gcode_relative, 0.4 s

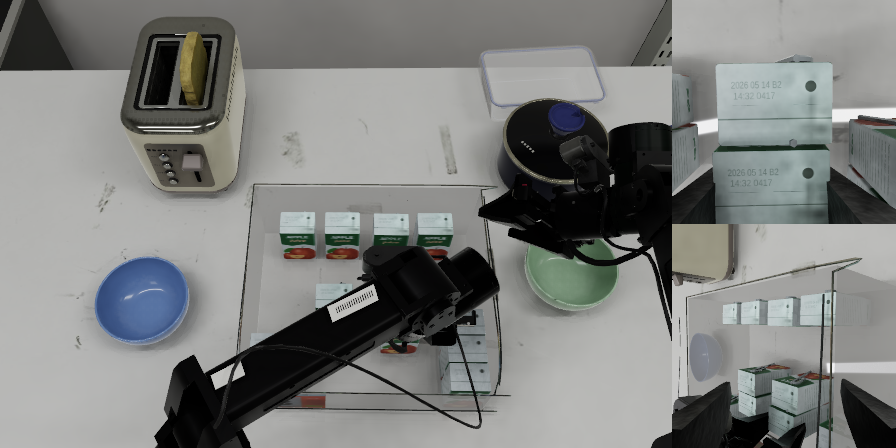R 380 -197 197, 30 69 -66, 1 -69 -72, 69. L 287 -73 77, 25 1 -97, -2 -100 -2, 50. Camera -24 6 898, 50 1 -87, 0 -100 -1

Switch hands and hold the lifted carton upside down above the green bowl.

T1 G91 G1 X-0.9 Y18.6 Z10.2 A7.7 B-0.2 C0.1 S69.8
T2 G91 G1 X-27.5 Y12.1 Z47.7 A-2.6 B-14.4 C-3.1 S38.8
